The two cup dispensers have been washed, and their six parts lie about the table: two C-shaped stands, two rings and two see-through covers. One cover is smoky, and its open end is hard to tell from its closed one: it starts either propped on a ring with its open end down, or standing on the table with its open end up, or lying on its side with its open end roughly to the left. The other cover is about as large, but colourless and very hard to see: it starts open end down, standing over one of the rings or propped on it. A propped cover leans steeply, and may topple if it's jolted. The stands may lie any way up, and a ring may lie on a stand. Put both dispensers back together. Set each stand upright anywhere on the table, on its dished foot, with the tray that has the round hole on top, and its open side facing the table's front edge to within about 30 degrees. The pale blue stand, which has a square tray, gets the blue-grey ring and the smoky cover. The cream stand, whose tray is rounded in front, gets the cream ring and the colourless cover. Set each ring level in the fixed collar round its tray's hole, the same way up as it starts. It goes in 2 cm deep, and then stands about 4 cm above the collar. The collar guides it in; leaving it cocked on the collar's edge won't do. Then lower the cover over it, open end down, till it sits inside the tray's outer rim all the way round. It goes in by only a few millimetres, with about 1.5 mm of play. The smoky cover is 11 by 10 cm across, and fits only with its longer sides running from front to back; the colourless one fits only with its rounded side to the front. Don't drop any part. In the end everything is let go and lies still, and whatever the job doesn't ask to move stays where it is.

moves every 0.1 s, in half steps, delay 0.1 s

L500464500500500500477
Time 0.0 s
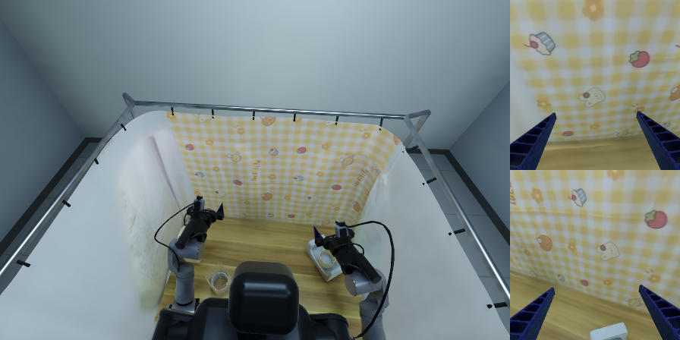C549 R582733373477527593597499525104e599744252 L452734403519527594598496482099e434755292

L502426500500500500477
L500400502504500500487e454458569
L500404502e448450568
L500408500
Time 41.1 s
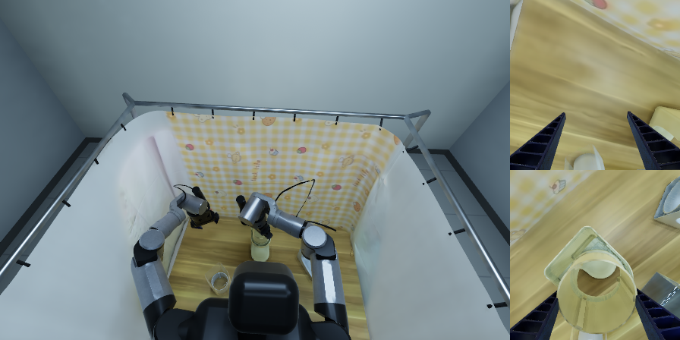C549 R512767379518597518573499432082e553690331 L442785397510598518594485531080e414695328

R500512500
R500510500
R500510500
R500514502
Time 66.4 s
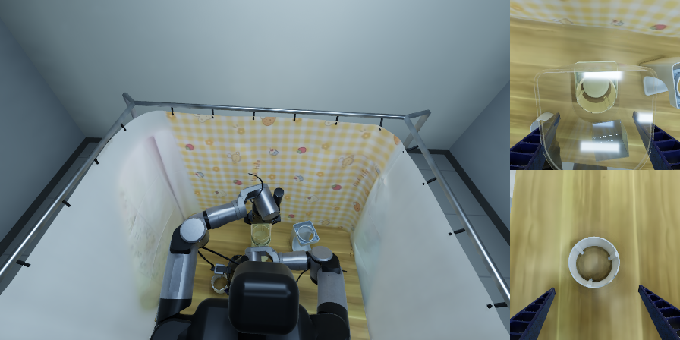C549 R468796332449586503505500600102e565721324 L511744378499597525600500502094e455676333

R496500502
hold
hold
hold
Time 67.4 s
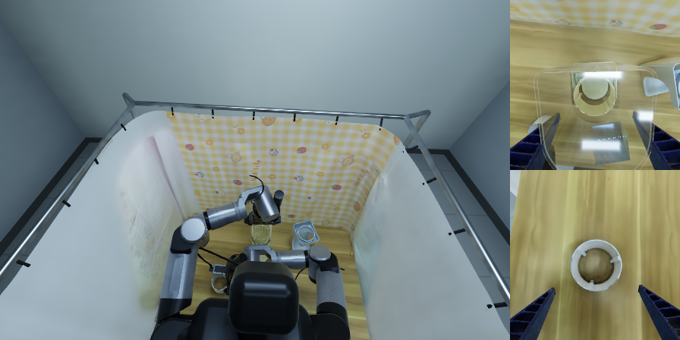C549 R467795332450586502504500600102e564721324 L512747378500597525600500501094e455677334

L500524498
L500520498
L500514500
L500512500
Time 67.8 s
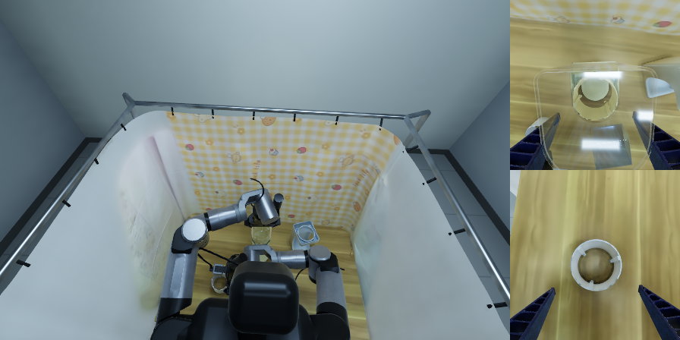C549 R467795332450586502504500600102e564721324 L512751378500597525600500501094e454679334

L500514500
L498514500
L498514498
L500514500
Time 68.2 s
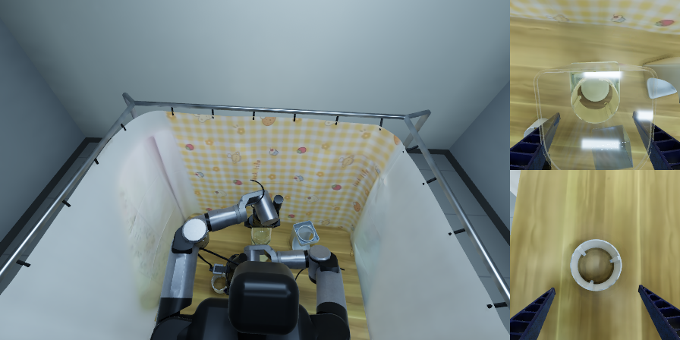C549 R467795332450586502504500600102e564721324 L512754378500597525600500501094e454680334

L500508500
hold
hold
hold
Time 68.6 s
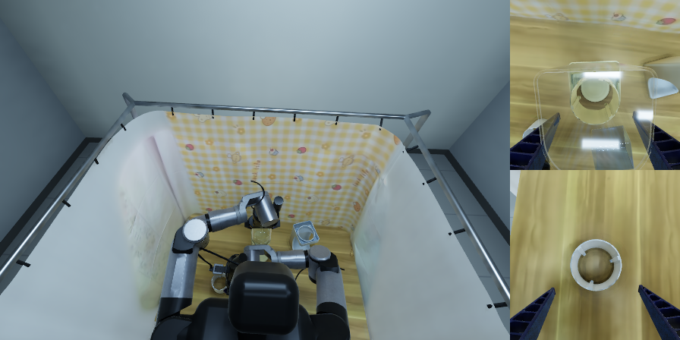C549 R467796332450586502504500600102e564721324 L512755378500597525600500501094e454681334

L498502502
L496504502
L498504500
L498504500
L500504500
L500506500
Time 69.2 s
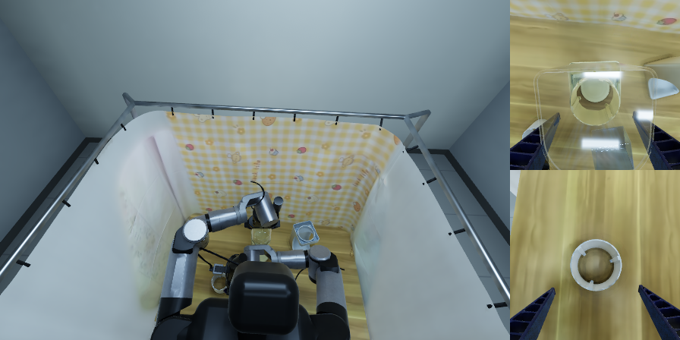C549 R467796332450586502504500600102e564721324 L512756378500597525600500501094e454681334

L500506500
L500508500
L500506500
L500502498
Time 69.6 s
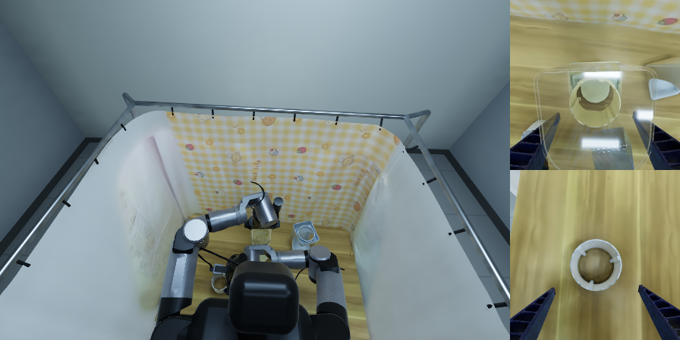C549 R467796332450586502504500600102e564721324 L512756378500597525600500501094e454682334

hold
hold
L500502500500500500514
L500500500500500500511
L498500500500500500509
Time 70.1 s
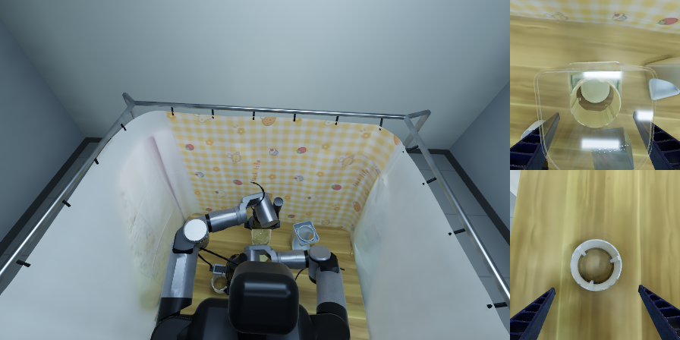C549 R467796332450586502504500600102e564721324 L512756378500597526600500501102e454682334

L498500500
hold
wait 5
R490520501 L500486496
R482538503 L502472494
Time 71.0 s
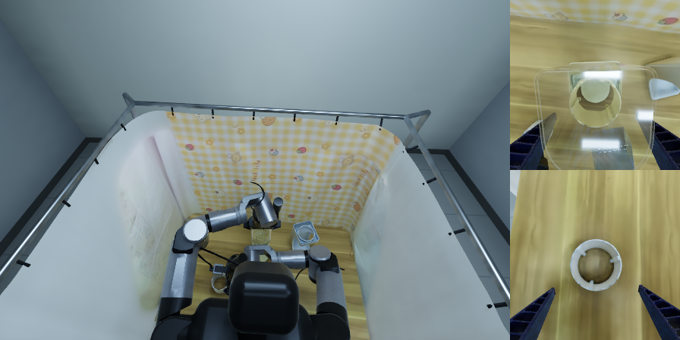C549 R467797333450586503505500600102e562722324 L511756378499597525600500502103e454681334

R476546500 L503462492
R476546502 L505464492
R478542499 L503466492
R482538501 L503466490
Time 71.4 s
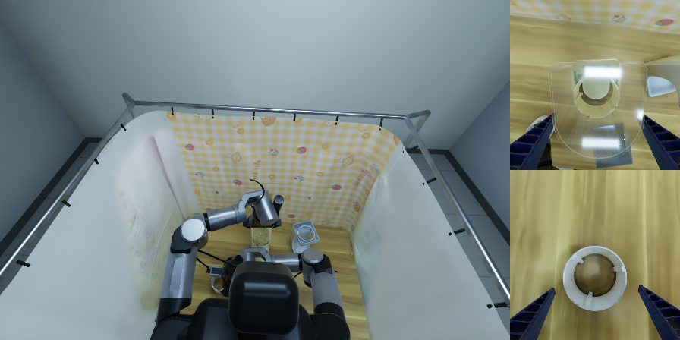C549 R462807333450586502504500600102e557726322 L511749376499597525600500502103e454677334

R484530499 L503464492
R486524499 L505464492
R492512499 L498456494
R498504498 L488448497
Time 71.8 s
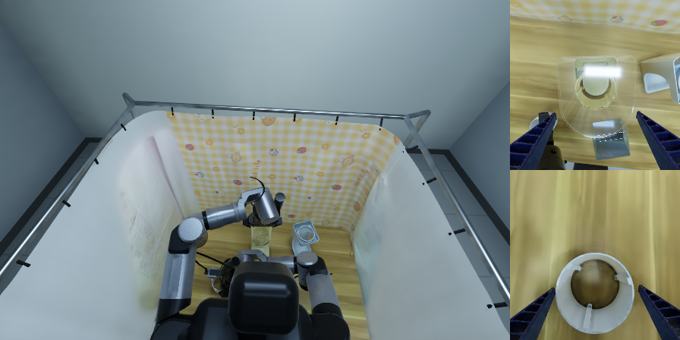C549 R460810333450587502505500600102e554728321 L510741375499597525600500502103e452674333

L471448510
L457456519
L455462521
L477476512
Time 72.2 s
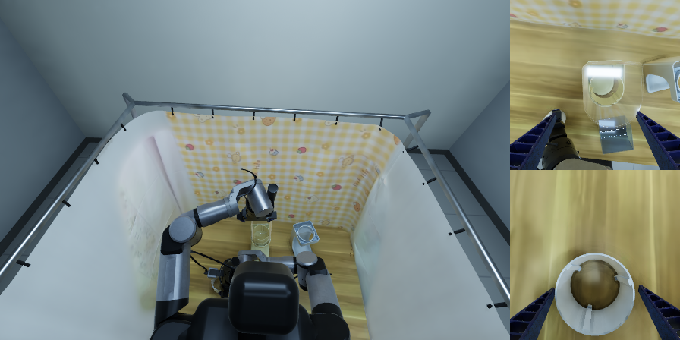C549 R460811333450587502505500600102e554728321 L503733378499597525600500502103e448671332

L479486511
L475490514500500500500
L473492514
L479494509
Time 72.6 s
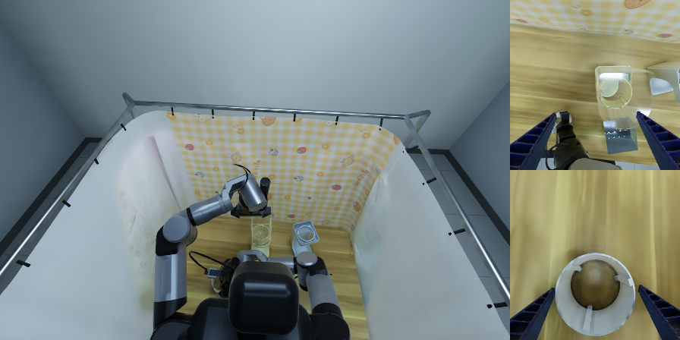C549 R460811333450586502504500600102e554728321 L498731381499597526600500502103e444670332

Re494490506 L481494509
Re494490506 L486496507
L490496507
L490496507
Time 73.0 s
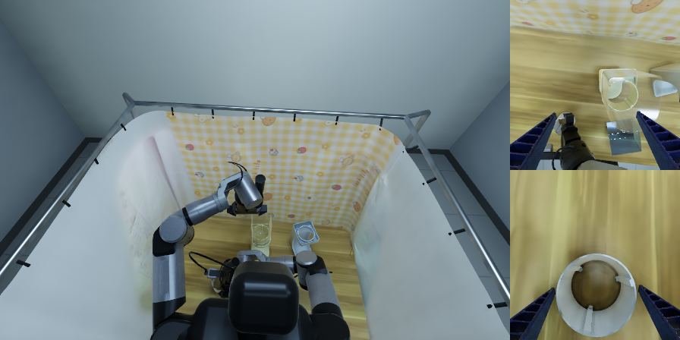C549 R459811333450586502504500600102e554727321 L494730382499597526600500502103e442669332

L488496505
L488496505
L494498502
R498500502500500500460
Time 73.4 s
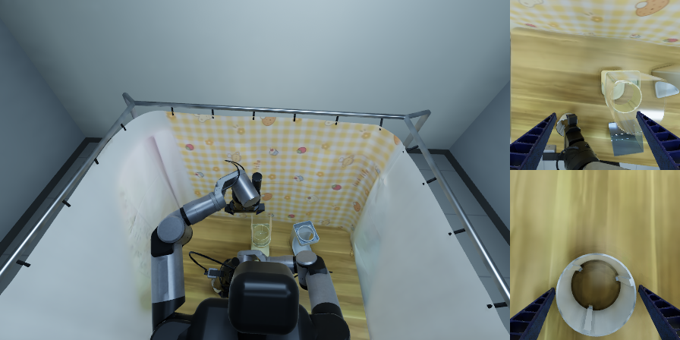C549 R459811333450586502504500600102e554727321 L492730383499597526600500502103e441669332

R500500500500500500460
R500500500500500500474
R500500500500500500482
R500500500500500500482
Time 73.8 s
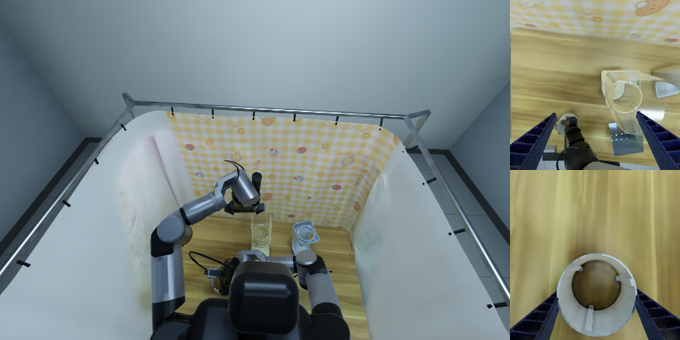C549 R459811333450586502504500600082e554726322 L492730383499597526600500502103e441669332

R500500500500500500482
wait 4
R510472501500504498490 L500498500500500500460
R522444505502510498490 L500500500500500500460
R516446505502508502490 L500500500500500500460
R526454500502510502490 L502500500500500500471
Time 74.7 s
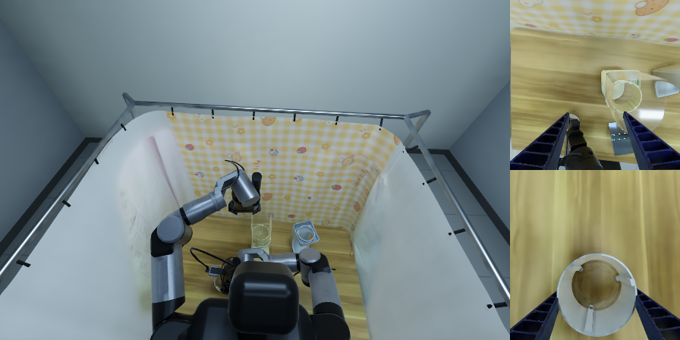C549 R464802333451587506511500599082e559723323 L492730383499597526600500502052e441669332

R542450501502518498490 L502500500500500500483
R546444499502520498490 L500500500500500500494
R524462498502510500490
R530468500502512500490
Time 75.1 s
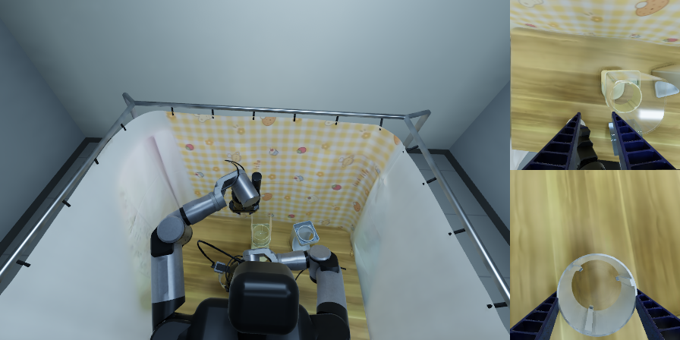C549 R471794334453587512521499598082e566720324 L492730383499597526600500502041e441669332

R548462501500522500490
R556458500502524500490e546498491
R554458498502524498490e541500489
R554456498500524498490 Le500490496
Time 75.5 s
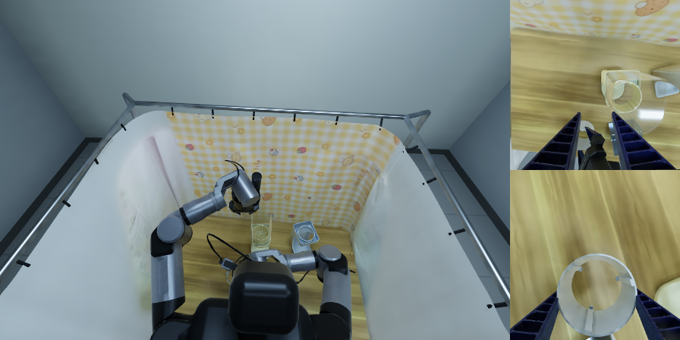C549 R483785334458588522541497591082e575717323 L492730383500597525600500502041e441669332

R552456501502524500490 Le500490496
R556458502502524500490 L496498504
R556460504502526498490
R553464507502524498490
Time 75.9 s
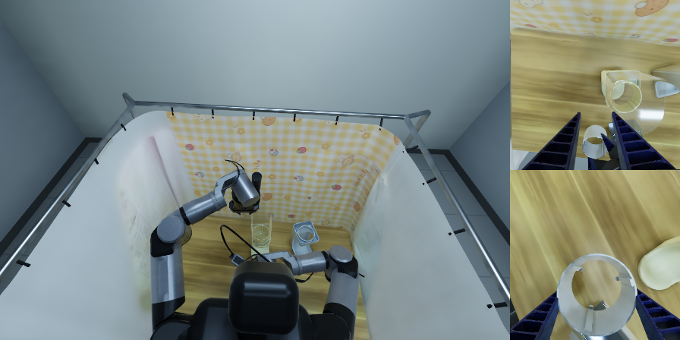C549 R494778335463588529556496583082e581715322 L492730384499597526600500502041e441668331

R551466511502524500490
R557464518500528498490
R549470515500522498490
R547472521502524500490e527492488
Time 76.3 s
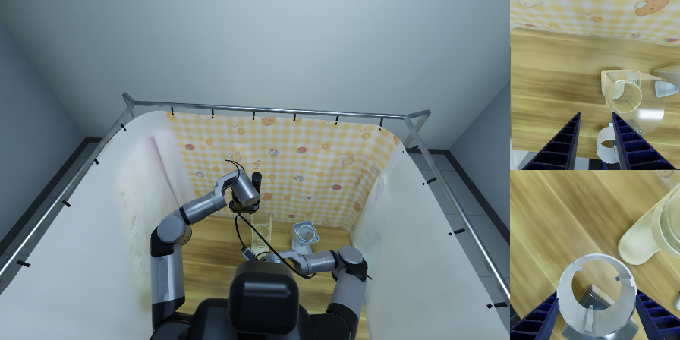C549 R505771338470588536570495571082e587711320 L492730383499597526600500502041e441668331

R556474524502528500490e529490486
R547480521500524500490
R548478523500524498490
R554474527500528498490
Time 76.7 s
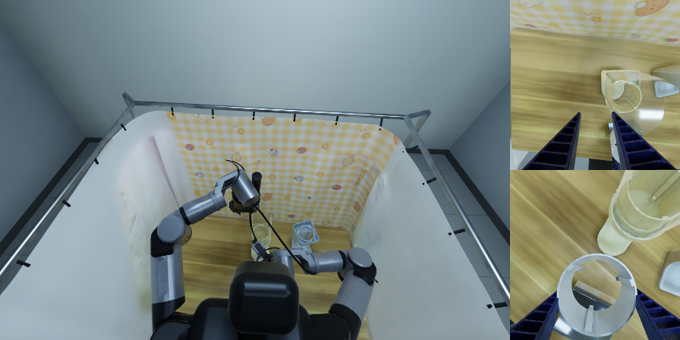C549 R517766344479589541584494554082e593708318 L492730383499597526600500502041e440668331

R546476525502524500490
R546478525502524500490 L503502484502512498500
R556478528500528500490e527460488 L508506467504524496500
R550480527502524500490e525458490 L506508468504524498500
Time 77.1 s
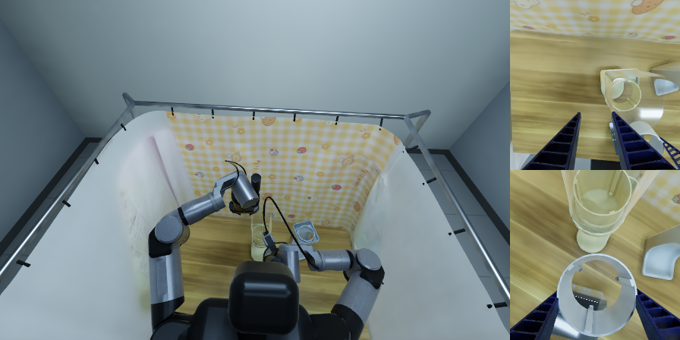C549 R526762348486589544592494540082e597704316 L493730381503596527600499494041e437668331

R548480533502522500490 L506508470504524498500
R552484535500526500490 L508506467504526496500
R553484539502526502490 L506506468504524498500
R553488537502524502490 L506508468504522498500
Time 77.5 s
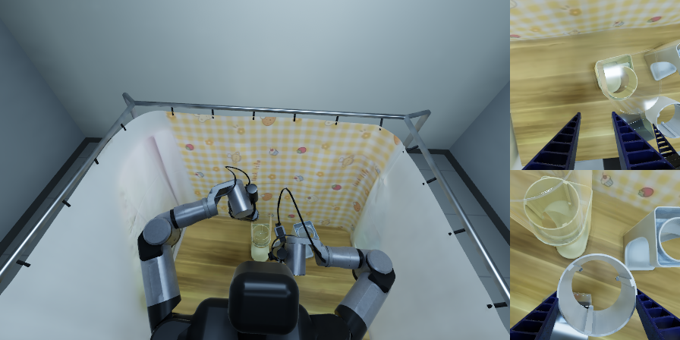C549 R538758356495588548598494521082e603697312 L494732373510595529597497475041e429668329

R557490540502526502490 L508512467504524496500
R559490544502526504490e521480481 L506512468504526498500
R534496526500516502490e513482487 L503508480502514500500
R536496528500516502490 L505512482502514498500
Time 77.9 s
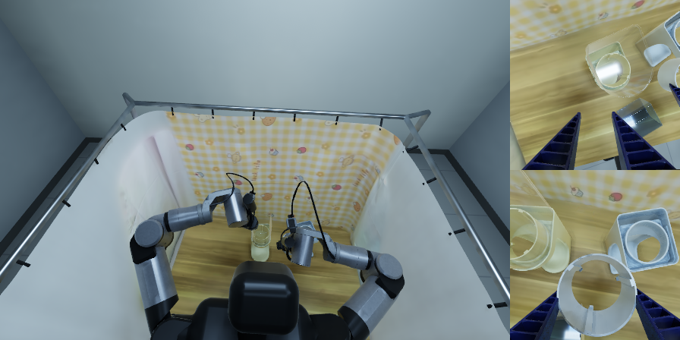C549 R548756363501587549600496506082e606695309 L496734368516594529592496461041e424670328

R545494539502520504490 L506520476504520496500
R559490548502524504490 L504524468504524498500
R538494530500516502490 L503516478502516498500
R538498530502516502490 L505520480502514498500
